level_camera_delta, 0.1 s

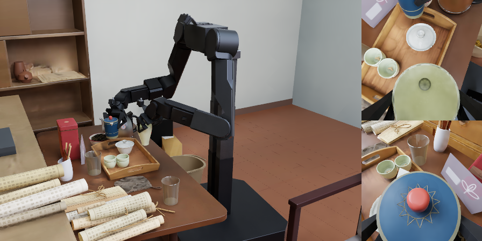R -355 692 1810, -19 58 -79, -97 2 25, 69. L -171 655 1687, -43 83 37, 64 -1 77, 73. Base. Camera 838, 0 34 94, 100 0 0

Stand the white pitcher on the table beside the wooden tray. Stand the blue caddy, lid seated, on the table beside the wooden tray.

R525498508500500500486 L529500499500500500486 B500500500
